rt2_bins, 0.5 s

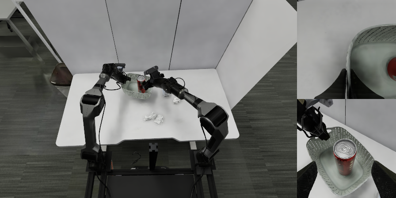R 412 10 256, 64 50 -59, 62 -78 0, 80. L 500 174 122, 26 -23 -94, -28 -95 15, 3. Camera -178 8 1007, 52 0 -86, -2 -100 -1

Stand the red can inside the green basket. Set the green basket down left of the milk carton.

0 129 127 128 128 128 128 50 128 128 128 129 129 127 255
